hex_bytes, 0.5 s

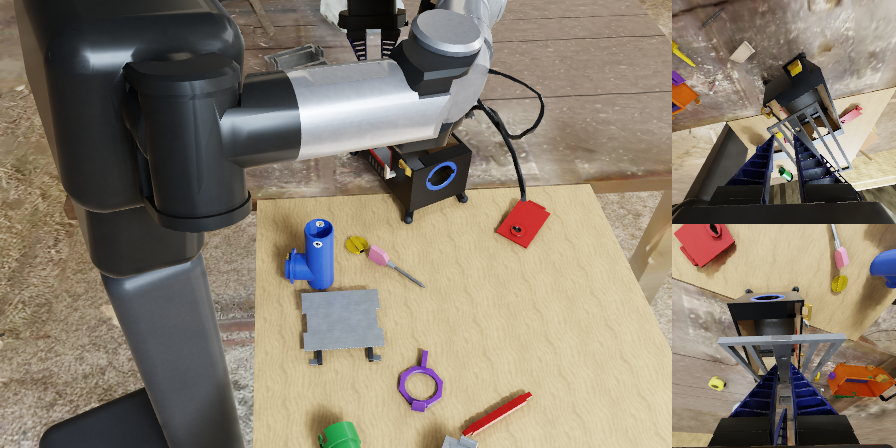R 136 695 933, -9 98 16, -90 -1 -44, 18. L 71 684 1042, 6 97 -24, 99 -8 -9, 29. Camera 895, 0 73 69, 100 0 0

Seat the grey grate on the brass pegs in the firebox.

800800800800800800FFF69192079D794773471BA7
